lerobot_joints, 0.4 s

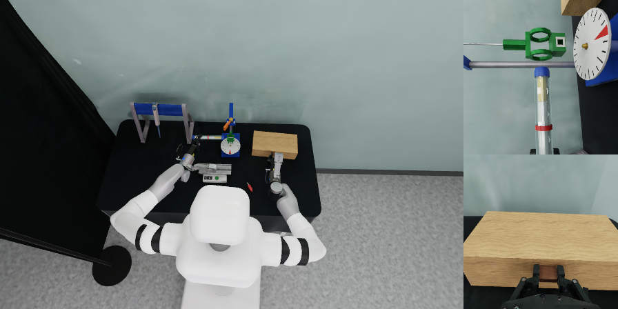R joints 13 31 -37 -82 40 -2 -29, 580 -237 63, 97 -3 -25, -3 -100 0, 24. L joints -27 42 50 -87 37 18 9, 600 182 152, 96 -27 -10, -11 0 -99, 24. Camera -157 -39 1333, 49 3 -87, 8 -100 1
{"right_j1.pos": 13.2, "right_j2.pos": 30.8, "right_j3.pos": -37.1, "right_j4.pos": -82.2, "right_j5.pos": 39.5, "right_j6.pos": -1.8, "right_j7.pos": -29.2, "right_grip.pos": 35, "left_j1.pos": -27.0, "left_j2.pos": 42.0, "left_j3.pos": 50.3, "left_j4.pos": -86.8, "left_j5.pos": 37.4, "left_j6.pos": 18.0, "left_j7.pos": 8.6, "left_grip.pos": 34}

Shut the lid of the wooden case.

{"right_j1.pos": 13.2, "right_j2.pos": 30.5, "right_j3.pos": -37.3, "right_j4.pos": -82.1, "right_j5.pos": 39.8, "right_j6.pos": -1.1, "right_j7.pos": -29.5, "right_grip.pos": 54, "left_j1.pos": -27.0, "left_j2.pos": 42.0, "left_j3.pos": 50.3, "left_j4.pos": -86.8, "left_j5.pos": 37.4, "left_j6.pos": 18.0, "left_j7.pos": 8.6, "left_grip.pos": 7}
